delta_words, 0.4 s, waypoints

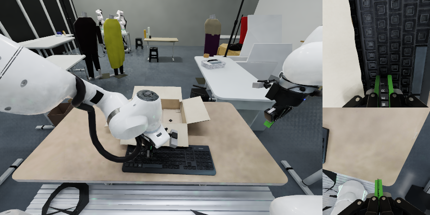R 452 361 366, 0 100 0, 94 0 34, 0. L -46 545 345, 0 100 5, -2 5 -100, 14. Camera 574, 1 61 79, 100 -2 0

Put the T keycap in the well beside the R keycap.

R right 0 tipaway 0 open 1 L down 2 away 1 tipaway 0 close 11
